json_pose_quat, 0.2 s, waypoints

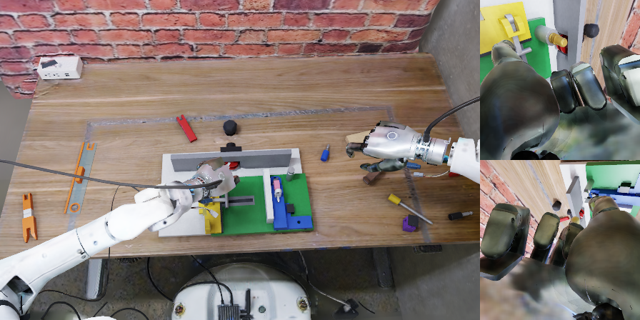R 459 -294 262, 0 45 -89, -66 -67 -34, 26, tips 42 -143 239, 43 -177 239, 32 -140 150, 53 -143 142, 67 -149 120. L 457 65 141, 27 11 -95, 66 -74 10, 74, tips -15 126 242, -15 213 239, 4 149 142, 22 154 132, 41 162 118. Camera 0 22 1123, 48 -2 -88, -5 -100 0
{"right": {"position": [0.459, -0.294, 0.262], "rotation": [0.218, -0.909, 0.346, 0.083], "gripper": 0.026, "thumb": [0.042, -0.143, 0.239], "index": [0.043, -0.177, 0.239], "middle": [0.032, -0.140, 0.150], "ring": [0.053, -0.143, 0.142], "little": [0.067, -0.149, 0.120]}, "left": {"position": [0.457, 0.065, 0.141], "rotation": [0.003, -0.921, -0.360, -0.150], "gripper": 0.074, "thumb": [-0.015, 0.126, 0.242], "index": [-0.015, 0.213, 0.239], "middle": [0.004, 0.149, 0.142], "ring": [0.022, 0.154, 0.132], "little": [0.041, 0.162, 0.118]}}

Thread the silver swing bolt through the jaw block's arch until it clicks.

{"right": {"gripper": 0.027}, "left": {"position": [0.459, 0.070, 0.134], "rotation": [0.016, -0.944, -0.282, -0.168], "gripper": 0.078, "index": [-0.015, 0.212, 0.239]}}
